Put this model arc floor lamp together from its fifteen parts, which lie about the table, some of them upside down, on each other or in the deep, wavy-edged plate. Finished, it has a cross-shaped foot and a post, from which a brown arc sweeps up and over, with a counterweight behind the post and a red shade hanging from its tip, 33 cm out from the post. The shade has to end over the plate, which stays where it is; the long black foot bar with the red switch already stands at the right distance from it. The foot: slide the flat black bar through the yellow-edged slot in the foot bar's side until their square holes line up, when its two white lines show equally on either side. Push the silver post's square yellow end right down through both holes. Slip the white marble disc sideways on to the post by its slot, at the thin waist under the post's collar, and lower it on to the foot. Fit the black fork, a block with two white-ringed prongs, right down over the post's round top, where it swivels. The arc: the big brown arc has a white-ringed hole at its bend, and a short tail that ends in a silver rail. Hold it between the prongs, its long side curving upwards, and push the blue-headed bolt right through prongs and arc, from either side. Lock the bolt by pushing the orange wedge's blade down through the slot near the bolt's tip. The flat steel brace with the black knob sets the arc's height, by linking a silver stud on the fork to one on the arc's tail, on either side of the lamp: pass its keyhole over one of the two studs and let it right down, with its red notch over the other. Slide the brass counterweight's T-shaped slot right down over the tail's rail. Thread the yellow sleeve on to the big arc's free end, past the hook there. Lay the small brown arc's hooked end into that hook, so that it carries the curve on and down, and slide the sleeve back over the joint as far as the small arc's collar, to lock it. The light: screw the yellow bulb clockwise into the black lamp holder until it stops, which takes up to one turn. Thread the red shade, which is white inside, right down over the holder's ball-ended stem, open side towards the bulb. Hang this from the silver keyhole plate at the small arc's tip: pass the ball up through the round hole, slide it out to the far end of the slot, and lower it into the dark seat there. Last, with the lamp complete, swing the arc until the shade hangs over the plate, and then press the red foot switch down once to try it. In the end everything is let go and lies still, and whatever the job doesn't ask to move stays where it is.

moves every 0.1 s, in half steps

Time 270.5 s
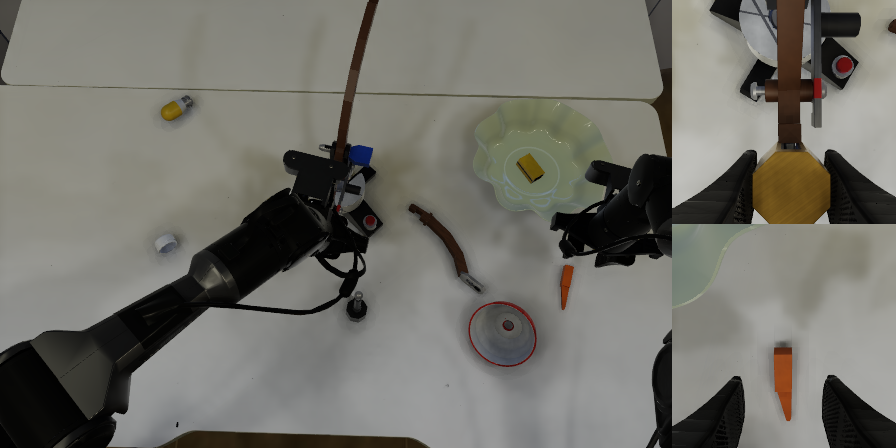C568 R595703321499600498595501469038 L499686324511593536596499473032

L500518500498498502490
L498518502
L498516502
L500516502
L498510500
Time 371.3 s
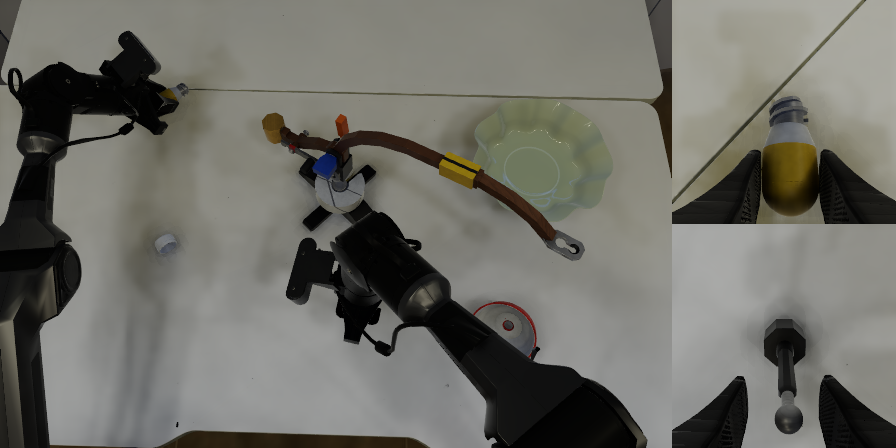C568 R512698303499600502524499597035 L435706392542577549565513425028

R498520502
R500522502498500498500
R500516502
R498510502
R498504502
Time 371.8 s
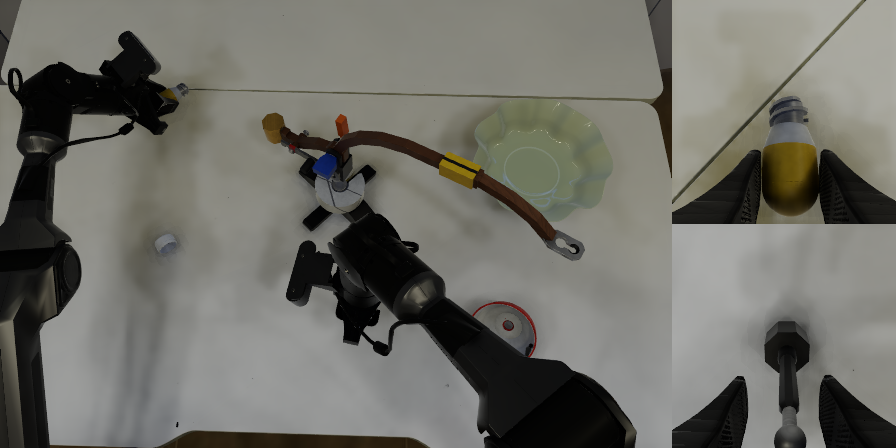C568 R512701303500600500524500597035 L435706392542577549565513425028

R498502502
R498502502
R498502502
hold
hold
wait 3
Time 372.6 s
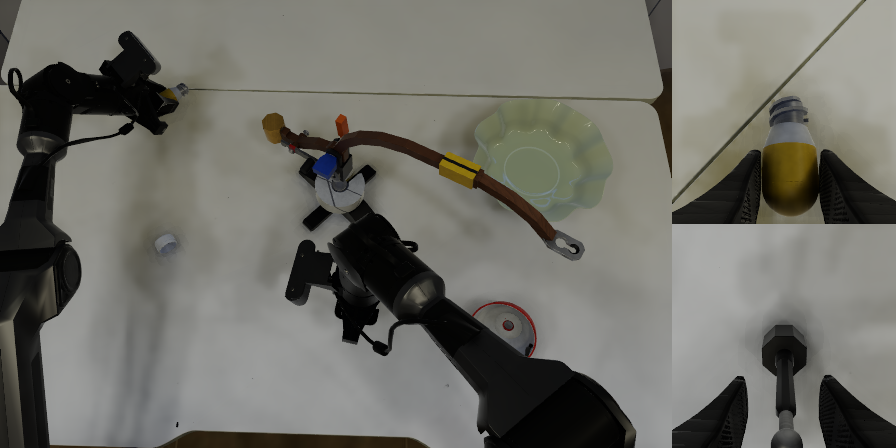C568 R512701304500600501524499597035 L435706392542577549565513425028

R502502500500500498465
R502502500500500498465
R502502500498500500480
R500502500498500500492
R500500500500500500492
R500500500500498498492
R500490500500500500492
R500480500502500502492
R500460502506500505492
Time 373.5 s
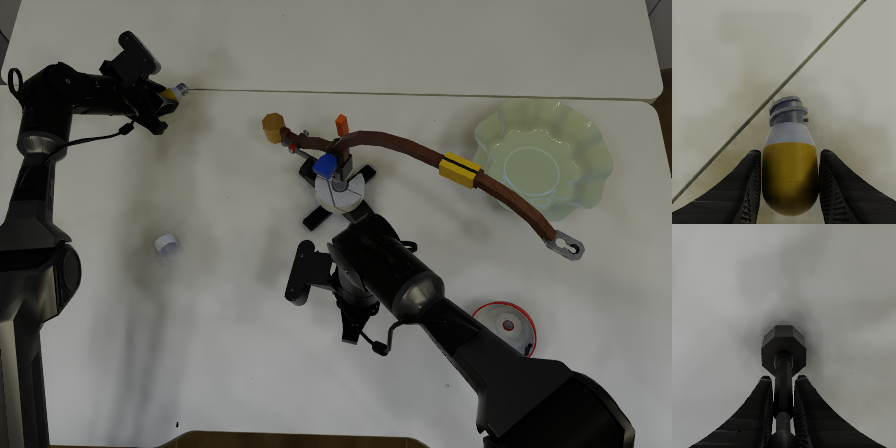C568 R512701304500600501524499597009 L435706392542577549565513425028

R500438502509500507492
R500444500508500505492
R500462498504498504492
R500478500
R500482500
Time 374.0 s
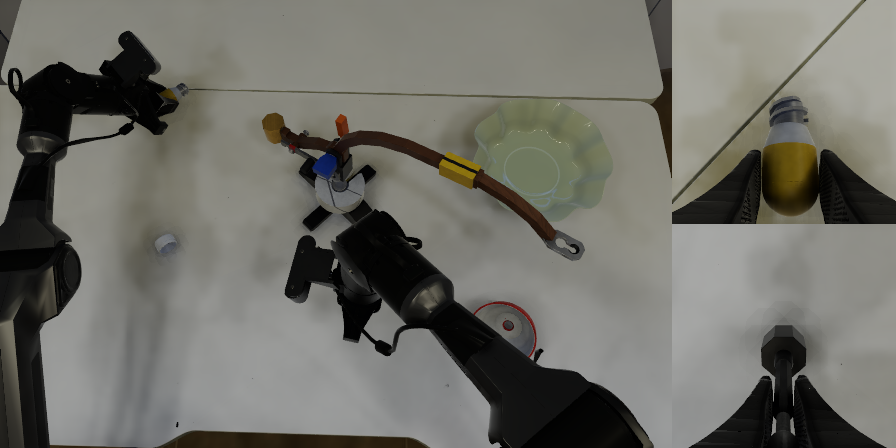C568 R512696304498600503524497597009 L435706392542577549565513425028

R500482500
R498482500
R498484500
R498488500
R498494500
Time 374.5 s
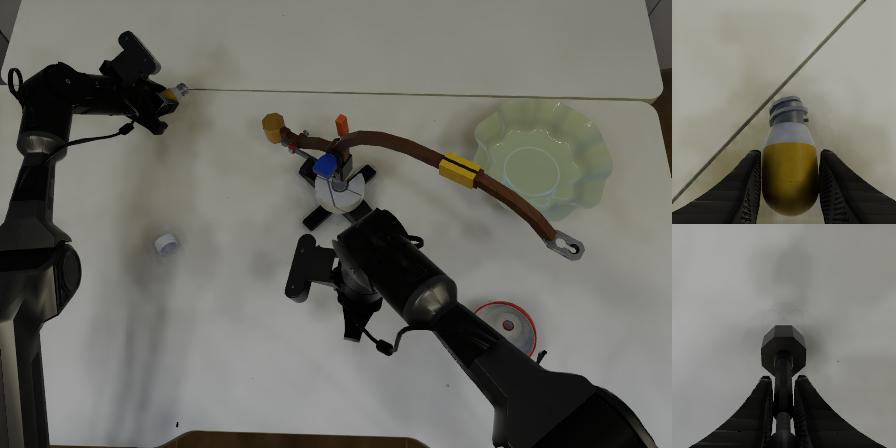C568 R512694304497600504523497597009 L435706392542577549565513425028

hold
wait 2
R501472490501496510492 L484486503502488502500
R502444480502490520492 L471472509505476506500
R506434475500488524492 L463462515507470507500
R507426469501486530492 L460434507511464513500
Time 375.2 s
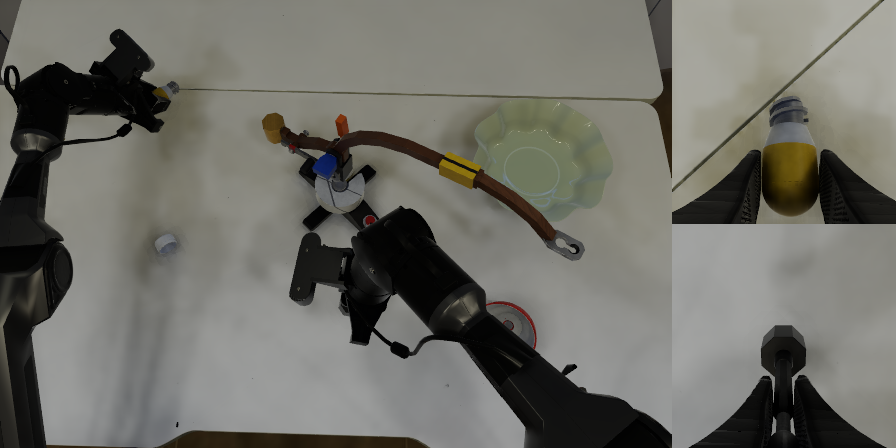C568 R511684301486599505518497598009 L430704392533578553573514433028

R507422461501482532492 L461416491514462519500
R504420455503480536492 L471400464520464522500
R502420454507478538492 L477392448524468524500
R500424456509478537492 L490392433532478525500
R498428458509478537492 L497394424538486525500
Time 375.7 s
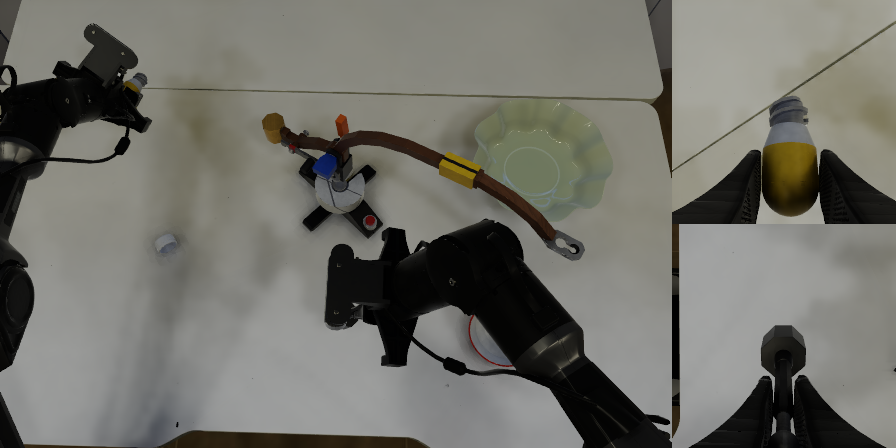C568 R511666292460591506504496600009 L425686381508575565581533452028

R498432458511478537492 L513398419544498522500
R498436458513478535492 L527400417548508520500
R499446462513480531492 L538414426545516512500
R499452468513484529492 L547424436541520509500
R500462472510486525492 L547438446536520503500
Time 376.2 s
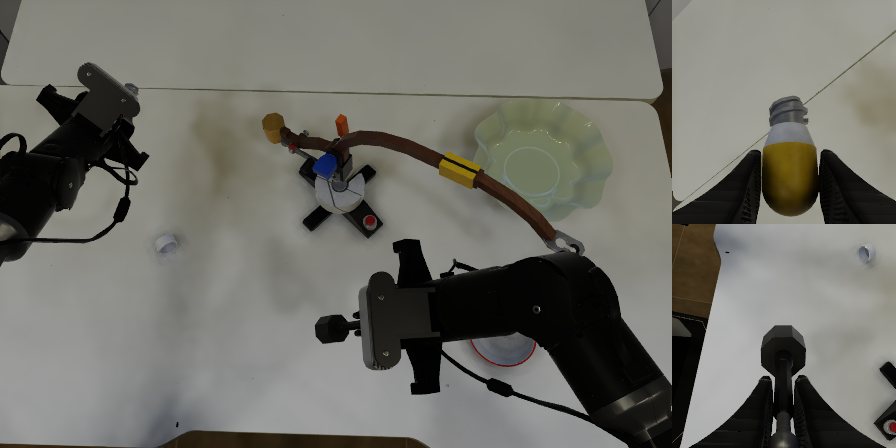C568 R510653285440579507492485599009 L429671366504558581575552459028

R500468474510488525492 L552446447532522501500
R500470472510488525492 L557450445530526499500
R500472474510490523492 L557454445528526498500
R500472474512490525492 L563458442526530496500
R502474474512492525492 L569462440526532494500
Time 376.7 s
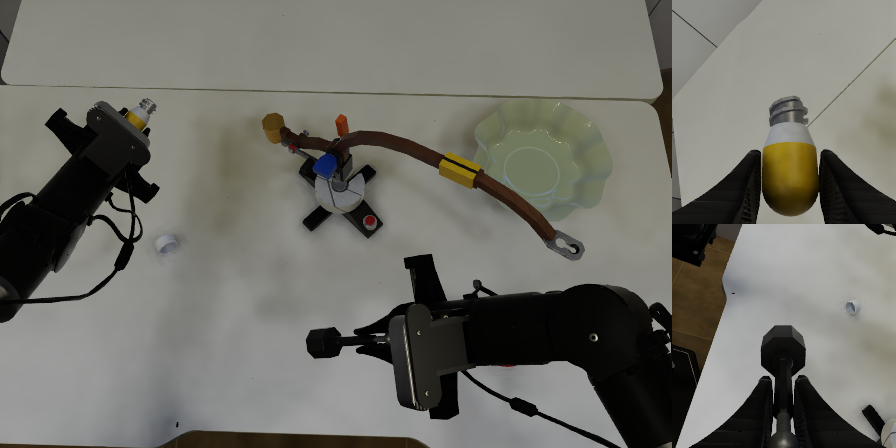C568 R510644279425565508486473595009 L439663353518543589567560457028

R502478476512492525492 L567466442523530492500
R488492479510494521492 L569470438519532490500
R477506484508496519492 L569472434517532488500
R469516487506498518492 L568474430515534489500
R476514496503500514492 L570478428515536489500
